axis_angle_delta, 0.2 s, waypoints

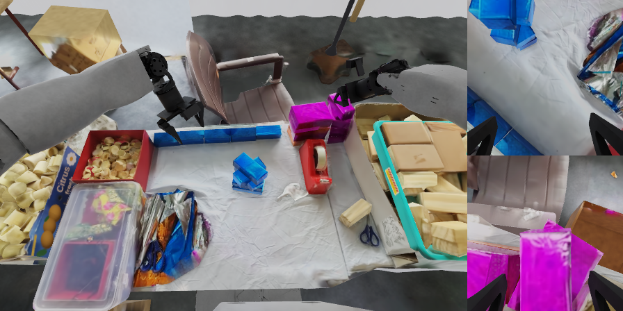R 744 -334 190, 47 16 -87, 33 -94 0, 71. L 569 192 232, -36 -35 -87, -70 71 1, 84. Base. Head 0 60. Camera 161 61 802, 49 0 -87, -1 -100 -1

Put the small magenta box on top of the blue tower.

right position: 0.2 0.1 -0.3; rotation: 0.21 -0.28 -0.94 0.1; gripper: 7.2
left position: 0.0 0.0 0.0; rotation: 0.93 0.24 0.27 0.1; gripper: 8.5
